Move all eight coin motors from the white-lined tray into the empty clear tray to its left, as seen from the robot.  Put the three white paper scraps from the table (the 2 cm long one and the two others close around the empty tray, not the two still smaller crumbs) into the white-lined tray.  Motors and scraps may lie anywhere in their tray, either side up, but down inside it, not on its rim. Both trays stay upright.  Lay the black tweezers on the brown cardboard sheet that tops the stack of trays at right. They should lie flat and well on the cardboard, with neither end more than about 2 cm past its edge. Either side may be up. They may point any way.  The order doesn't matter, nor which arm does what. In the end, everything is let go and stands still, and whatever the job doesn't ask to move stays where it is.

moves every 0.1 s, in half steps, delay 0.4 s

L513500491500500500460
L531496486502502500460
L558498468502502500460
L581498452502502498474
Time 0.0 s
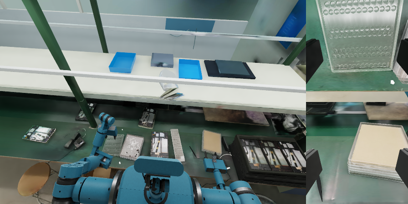C548 R624779369509533594600498491073e613766222 L416784399500600499600500491072e405757345

L598504443502504498490
L606510438
L602524440
L594536443500504498500
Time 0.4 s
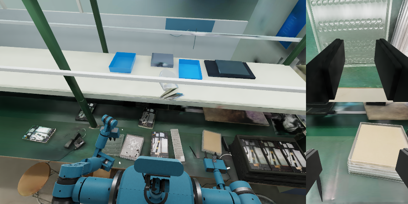C548 R624779369509533594600498491073e613766222 L425784392499600499600501491019e412761341

L569542459e513522459
L546544473e490520469
L521532488
L506520498
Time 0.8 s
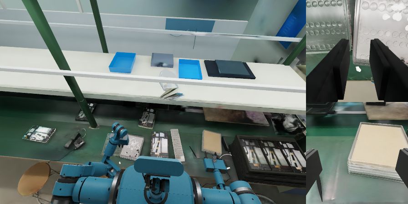C548 R624779369509533594600498491073e613766222 L448791378499600499599501490019e424766332

L504508502
L504500502
L504496502
L504496502
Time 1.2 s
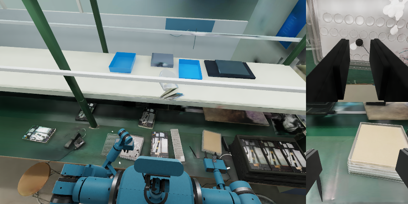C548 R624779369509533594600498491073e613766222 L452797375499600499599500489019e424769327

L504496504
L504496504
L504498504
L504498504
L504496502
L504496502
L504496504
L504496504
L504496502
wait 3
L502504502
L502510502
L500516498
L500520498
L500518498e476504498
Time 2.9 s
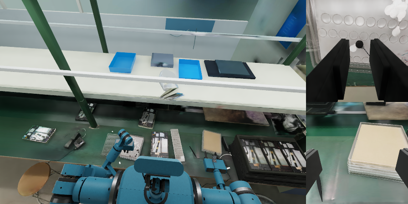C548 R624779369509533594600498491073e613766222 L452798375500600499599500489019e424770326

L498512498e476502502
L496506500
hold
hold
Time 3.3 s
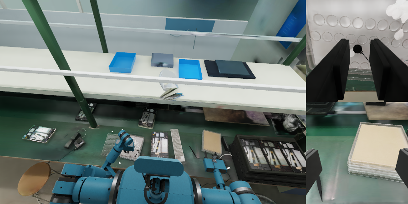C548 R624779369509533594600498491073e613766222 L452802375500600499599500489019e422770325

hold
hold
L500502500
L500502500502502500487
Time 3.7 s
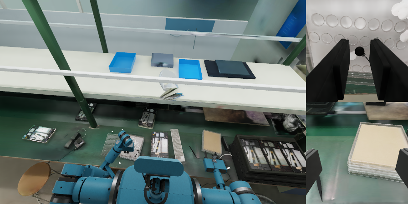C548 R624779369509533594600498491073e613766222 L452802375499600499599500489019e420771325

L500500500502502500487
L502500500
hold
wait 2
L498492502
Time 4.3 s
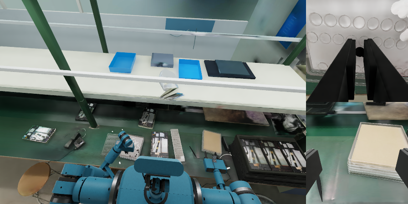C548 R624779369509533594600498491073e613766222 L452802375500600500599500488007e420771325

L496484502
L479472518500496500500
L462466535500494500500
L440476553500490500500
L423486566500488500500
L417504568500488500500
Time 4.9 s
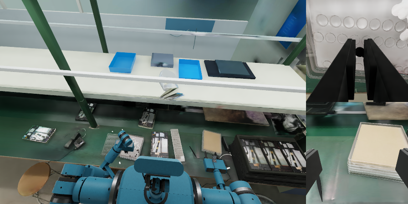C548 R624779369509533594600498491073e613766222 L449798377500600500599500490007e418769329

L417518568500486500500
L432534555500488500500
L447546542500492500500
L469548520
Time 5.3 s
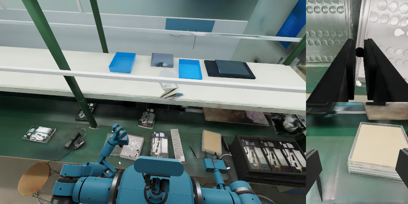C548 R624779369509533594600498491073e613766222 L435796389500600500600500497007e412766334

L488546505
L496534500
L498524498
L500510500500500500515
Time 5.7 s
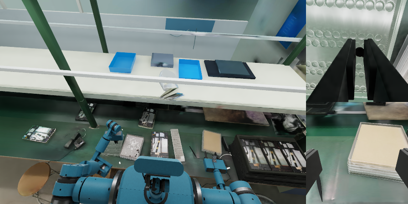C548 R624779369509533594600498491073e613766222 L423805399500600500600500503007e404764336

L500502500500500500515
L500500500500500500508
hold
hold
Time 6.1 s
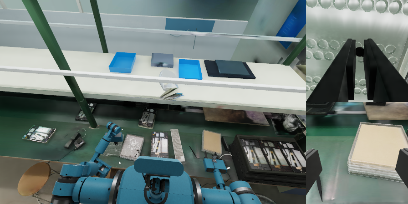C548 R624779369509533594600498491073e613766222 L424811398500600499600500503017e402765334

hold
L500494500
L500486502
L489476521500498500500
L481468538500494500500
L470472562502492500500
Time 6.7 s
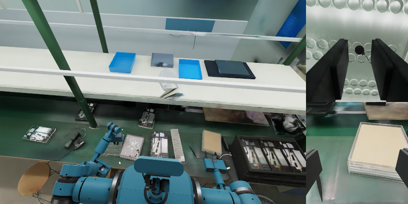C548 R624779369509533594600498491073e613766222 L424810398500600499600500503021e402764336

L462480581502490500500
L454490588500488502500
L453496592500486502500
L456500579498488500500
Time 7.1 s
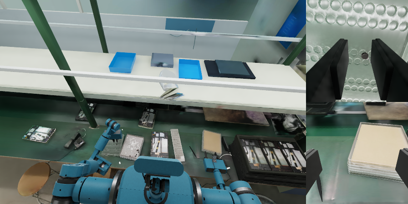C548 R624779369509533594600498491073e613766222 L420805406500600500600500507021e401759342

L461498571500490500500
L475510546500494500500
L488520525
L495520510
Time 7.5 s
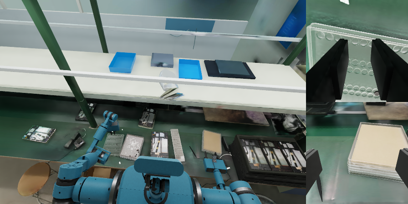C548 R624779369509533594600498491073e613766222 L410804427500600500599500517021e399748354

L498516500
L500508498
hold
hold
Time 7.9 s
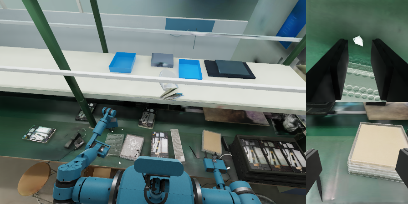C548 R624779369509533594600498491073e613766222 L407808432500600500598500519021e398743358

hold
L500504500500496500500
L500508500500494500500
L500514500500492500500
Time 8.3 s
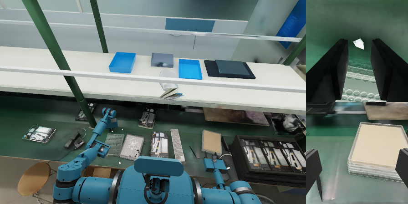C548 R624779369509533594600498491073e613766222 L407809432500600500598500519021e399743358

L498518500500488500500
L498516498500492500500
L500512498500494500500
L500506500
hold
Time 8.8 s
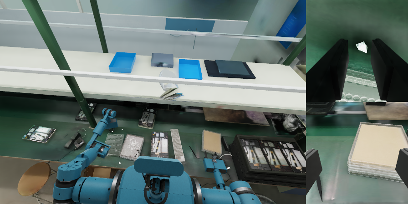C548 R624779369509533594600498491073e613766222 L406812432500600500597500525021e399744358

hold
hold
L500500500500500500485
L500500500500502500485
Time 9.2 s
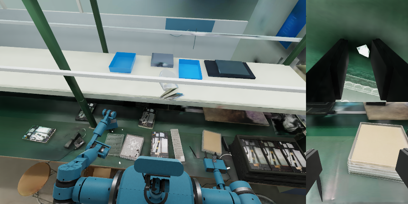C548 R624779369509533594600498491073e613766222 L406813432500600500596500528021e399744358

L500500500500502500495
hold
hold
hold
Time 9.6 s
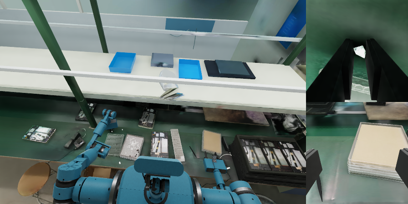C548 R624779369509533594600498491073e613766222 L406813432500600500596501528010e399744358

L500496500
L500492500
L500484500
L500476500
L513470491
L525466482500504500491
L546464465500510500491
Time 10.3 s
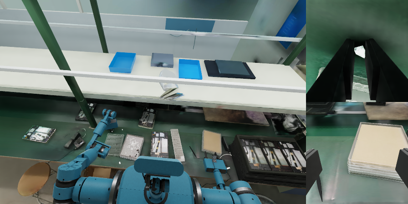C548 R624779369509533594600498491073e613766222 L406811432500600500596500527010e399744358

L566464447500514500491
L587466433502518500491
L599468423502520500491
L604476420500520498491
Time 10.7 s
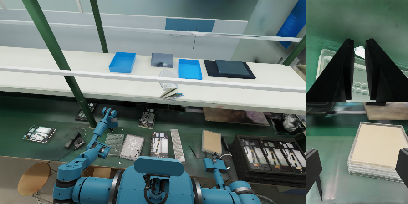C548 R624779369509533594600498491073e613766222 L411803427500600499597500524010e402747356

L604482418500520498491
L597494425500518498491
L587504433500518500491
L564518447500512500491
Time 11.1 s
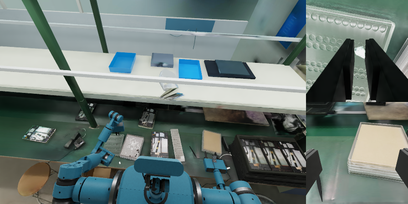C548 R624779369509533594600498491073e613766222 L434796409499600500600501508010e412755348

L547528462500508500491
L525526480
L506520494e482504495
L500510498500502500514e478500504
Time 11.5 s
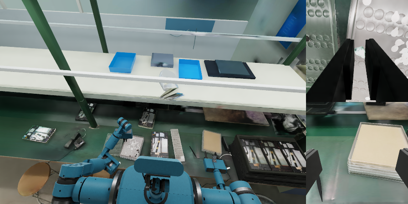C548 R624779369509533594600498491073e613766222 L451798396499600500600501497010e419761342

L496502500500502500509
L500500500500500500505
hold
hold
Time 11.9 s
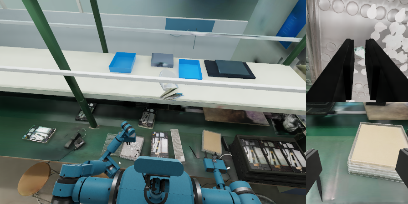C548 R624779369509533594600498491073e613766222 L453802394499600500600501495013e420762339

hold
L500492498
L500486498
L507474479500504500500
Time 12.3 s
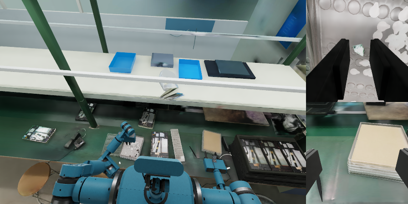C548 R624779369509533594600498491073e613766222 L453802394499600500600500495019e419762340

L513466459500508500500
L519474436500512500500
L522480422500514500500e502520472
L525494424500512498500e498520470
L521502428500512498500
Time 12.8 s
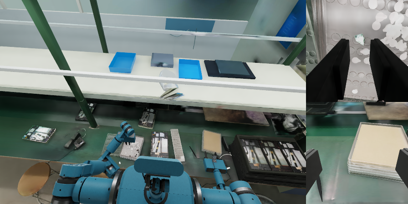C548 R624779369509533594600498491073e613766222 L454796390499600500600501492019e420763338

L514516449500510500500
L510524473
L503522488
L500518496e480502501
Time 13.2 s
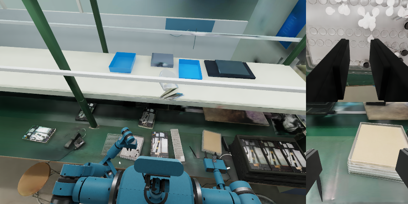C548 R624779369509533594600498491073e613766222 L459794374500600500598500482019e422767333

L498508498e482498505
hold
hold
hold
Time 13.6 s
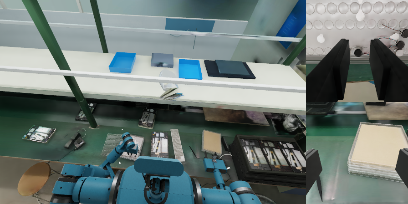C548 R624779369509533594600498491073e613766222 L460798370500600500598500480019e420769329

L502504500
L502508500
L500512498
L500516496
L502514498
L500510498
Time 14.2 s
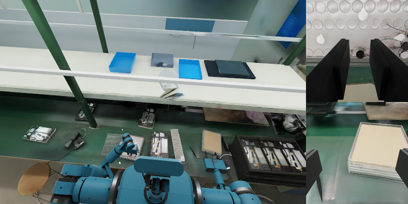C548 R624779369509533594600498491073e613766222 L460799370500600500598500480019e418769329

L500506498
hold
hold
hold
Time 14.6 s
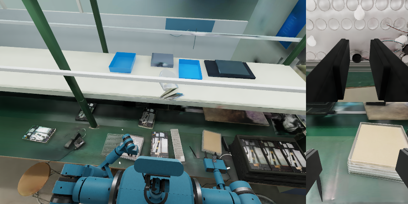C548 R624779369509533594600498491073e613766222 L461802369500600500598500480019e418770327

L500500500498502500487
L500500500500502500487
hold
hold
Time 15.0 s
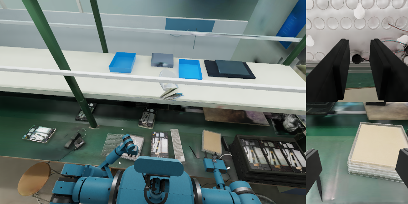C548 R624779369509533594600498491073e613766222 L461802369500600500598500480013e417770327

hold
hold
L500492500
L500484500
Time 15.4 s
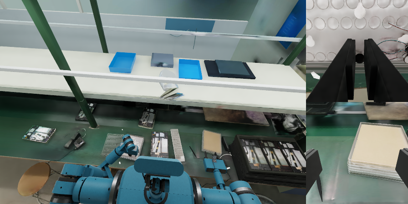C548 R624779369509533594600498491073e613766222 L461802369500600500598500480008e418770328

L498476504
L496468506
L482474523500498500500
L467484539500496500500
L444492558500492500500
L431498573500492500500
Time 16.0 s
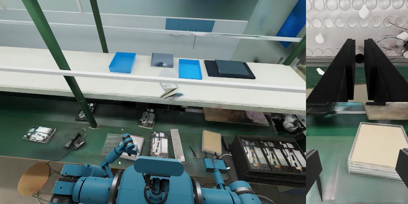C548 R624779369509533594600498491073e613766222 L459797370499600500598501479008e417768331

L420500582500490500500
L412502587500490500500
L414514584500490502500
L418526582500490502500
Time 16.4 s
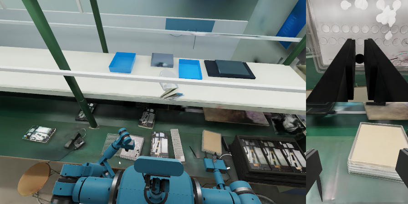C548 R624779369509533594600498491073e613766222 L449796381500600499599500483008e412765336

L433536565500492502500
L444544552500494502500
L466544533
L483542513
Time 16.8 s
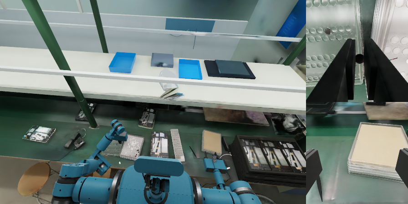C548 R624779369509533594600498491073e613766222 L430800401500600500600500491008e400759342

L494530504
L498520498
L500510498500500500516
L500502500500500500516
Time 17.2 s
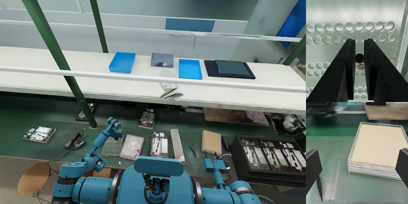C548 R624779369509533594600498491073e613766222 L423808408499600500600501493008e395757344

L500500500500500500509
hold
hold
hold
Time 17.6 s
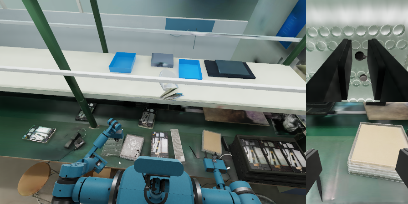C548 R624779369509533594600498491073e613766222 L423811407500600500600500493023e395758343

L500494500
L500486502
L503478518
L509470535500498500500
L516472557500494500500
L519478575500492500500
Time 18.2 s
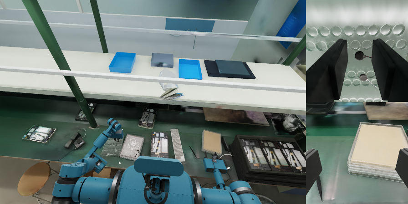C548 R624779369509533594600498491073e613766222 L423810408499600500600501493023e396757344

L522488583500494500500
L522494587500494500500
L517500573500494500500
L515500565500494500500
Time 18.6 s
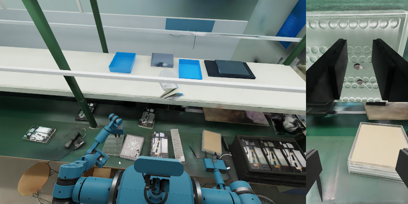C548 R624779369509533594600498491073e613766222 L426805421499600499600501497023e401748354

L511512541
L505518520
L503518508
L500514502
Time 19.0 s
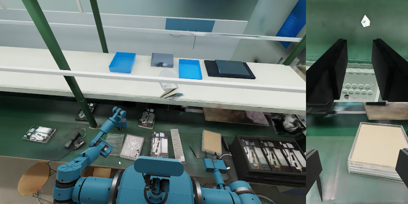C548 R624779369509533594600498491073e613766222 L430805436499600499600501502023e407738364

L500506500
hold
hold
hold
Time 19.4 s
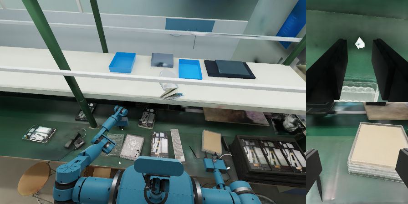C548 R624779369509533594600498491073e613766222 L430809438500600499600501502023e410734366

L500504500
L500508500
L500514498
L500518498
L500516498
L500510500
L500506500
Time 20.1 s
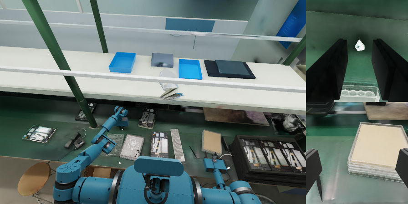C548 R624779369509533594600498491073e613766222 L430811438500600499600500502023e410734366

hold
hold
hold
L502500500500500500483
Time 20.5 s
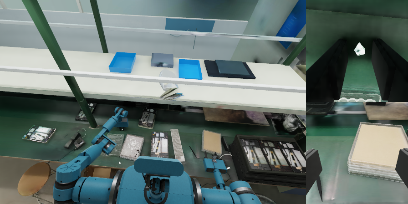C548 R624779369509533594600498491073e613766222 L430813438500600499600500502023e411735366

L500500500500500500483
L500500500500500500494
hold
hold
hold
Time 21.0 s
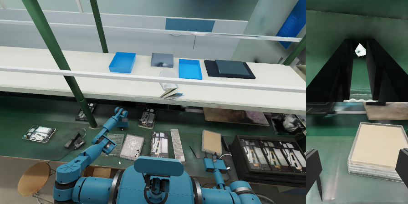C548 R624779369509533594600498491073e613766222 L430813438499600499600501502008e411735366

L500496500
L500490500
L500480500
L500474500
L502468494502504500500
L503462484502508500500
L511460461500520500500
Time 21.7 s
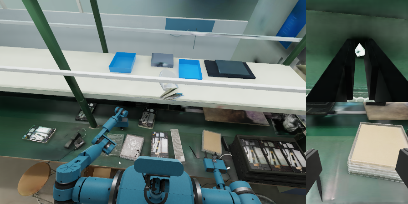C548 R624779369509533594600498491073e613766222 L431811438500600499600501501008e410735366

L518462441500532500500
L533466427502542498500
L544470419500550498500
L559480424500556500500
